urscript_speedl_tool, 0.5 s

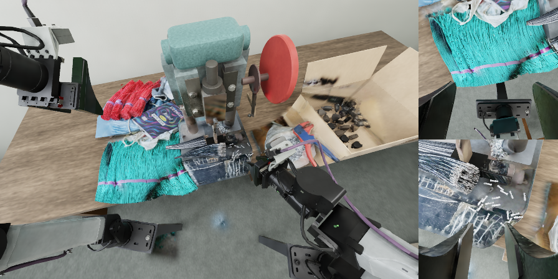R 114 458 170, -47 32 82, 87 2 49, 36. L -325 257 240, 7 88 47, 99 0 -14, 87. Camera 560, -5 87 49, 100 6 0

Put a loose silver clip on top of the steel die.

speedl(in_tool([-0.079, -0.031, 0.037, 0.06, -0.28, -0.07]), a=5) # right
rq_move(150) # right
speedl(in_tool([0.000, 0.000, 0.000, 0.00, 0.00, 0.00]), a=5) # left
rq_move(0) # left
